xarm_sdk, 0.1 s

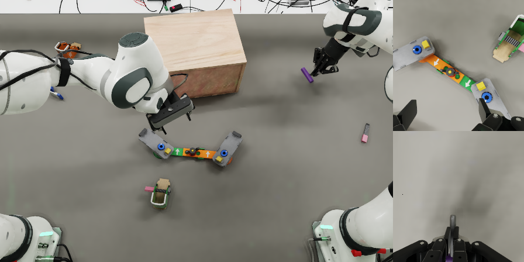R 606 -527 69, -13 20 -97, -94 -34 6, 8. L 328 34 178, -20 -25 -95, -46 88 -13, 88. Camera -60 -3 1028, 40 -3 -92, -3 -100 2
right.set_servo_cartesian([606.4, -526.7, 69.4, 176.5, 13.7, -71.1])
right.set_gripper_position(81)
left.set_servo_cartesian([328.3, 34.2, 177.6, -172.0, -16.8, -154.8])
left.set_gripper_position(839)

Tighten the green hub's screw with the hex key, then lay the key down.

right.set_servo_cartesian([575.2, -487.5, 85.9, 175.5, 18.0, -73.9])
right.set_gripper_position(2)
left.set_servo_cartesian([340.5, 19.2, 198.9, -169.0, -22.5, -153.6])
left.set_gripper_position(836)
